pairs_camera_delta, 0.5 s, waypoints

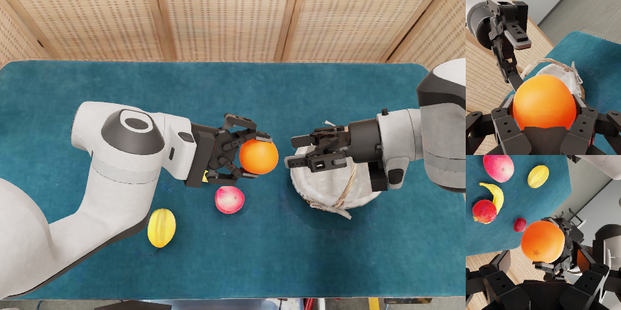R 113 -6 623, -92 14 37, -28 42 -86, 85. L 51 2 646, 90 16 41, -31 89 34, 68. Camera 884, 2 -36 -93

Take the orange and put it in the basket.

R: position x=-58 y=+10 z=+27 rotation rx=+0.2 ry=+0.0 rz=+0.1 | L: position x=+1 y=+0 z=+0 rotation rx=-0.1 ry=+0.2 rz=+0.0 grip=-39
